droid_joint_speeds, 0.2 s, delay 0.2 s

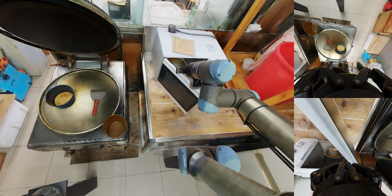R joints 78 -109 136 -160 -84 -6, 486 -351 271, 68 -4 -73, 5 100 0, 0. L joints 72 -126 112 -104 -83 -16, 380 457 419, 47 -2 -88, 1 100 -2, 88. Camera 76 6 763, 46 -21 -87, -22 -97 11

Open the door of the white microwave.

[0.14, -0.05, 0.03, 0.01, -0.07, 0.03, 1.00, 0.00, 0.00, 0.00, 0.00, 0.00, 0.00, 0.00]
